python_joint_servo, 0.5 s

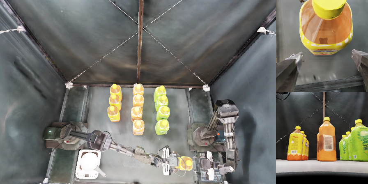R joints 99 -23 52 -40 76 121, -184 -361 154, 6 64 -77, 99 -11 -1, 68. L joints -16 51 -41 31 23 -36, -174 -259 148, -5 -87 -49, 100 -6 0, 69. Camera -214 13 1251, 43 -1 -90, 1 -100 2
right.servo_j([1.728, -0.395, 0.907, -0.705, 1.319, 2.110])
right.gripper.move(0.068)
left.servo_j([-0.279, 0.889, -0.720, 0.545, 0.408, -0.620])
left.gripper.move(0.069)

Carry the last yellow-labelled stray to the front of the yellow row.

right.servo_j([1.696, -0.309, 0.978, -0.742, 1.187, 2.199])
right.gripper.move(0.069)
left.servo_j([-0.274, 0.950, -0.702, 0.617, 0.350, -0.698])
